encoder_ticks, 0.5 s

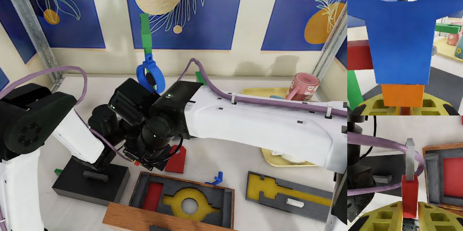R joints 63 107 93 -51 -1 83, 208 96 153, 18 38 -91, -30 -86 -42, 13. L joints -21 116 38 78 21 1, 426 78 121, 74 -67 -3, -67 -74 1, 8. Camera -81 -9 606, 70 4 -71, 5 -100 -1
2760,3265,3105,1472,2039,2988,13,1810,3371,2477,2931,2287,2054,8

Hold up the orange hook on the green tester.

2776,3326,3106,1359,1970,2921,0,1810,3371,2477,2930,2287,2055,0
